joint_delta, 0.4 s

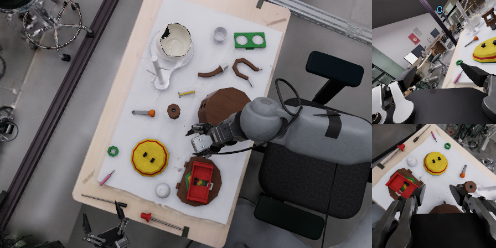R joints -152 2 111 114 44 -32 -45, 415 -289 160, 34 41 -85, 87 -48 11, 62. L joints 68 -60 -4 -108 17 -3 1, 520 42 146, 86 -51 -4, -42 -65 -64, 100. Camera 399 -233 1037, 8 -11 -99, -78 -62 1

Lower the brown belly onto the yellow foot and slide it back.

R497436497470477491480499 L502513518489534483500500
